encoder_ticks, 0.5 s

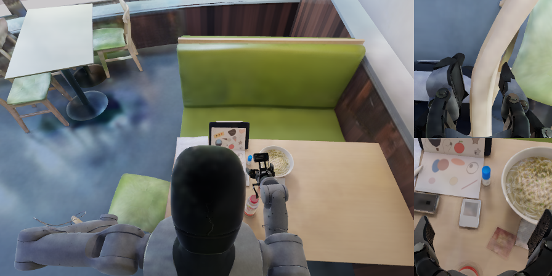R joints -89 -80 94 -126 -77 -4 63, 458 -249 211, 81 11 -58, 14 -99 0, 121. L joints 88 -7 -32 -105 -99 25 43, 119 534 -12, -6 36 -93, 100 7 -3, 40. Camera -103 -23 1275, 57 4 -82, 5 -100 -1
1033,1141,3114,619,1170,2004,2765,121,3047,1972,1689,856,919,2328,2538,40

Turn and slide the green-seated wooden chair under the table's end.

1033,1141,3114,619,1170,2004,2765,121,3057,1973,1697,857,941,2331,2536,39
